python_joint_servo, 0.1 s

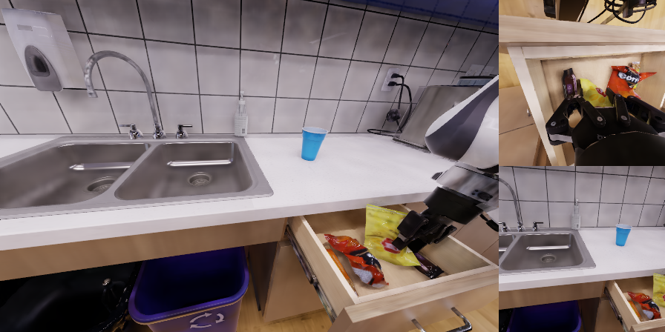R joints -25 28 12 -143 44 160 -53, 408 -61 94, 1 33 -94, 9 94 33, 58. Camera 250 410 441, 86 -23 -46, -24 -97 5
arm.servo_j([-0.432, 0.484, 0.204, -2.490, 0.767, 2.801, -0.931])
arm.gripper.move(0.058)

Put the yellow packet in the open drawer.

arm.servo_j([-0.453, 0.505, 0.228, -2.482, 0.796, 2.816, -0.963])
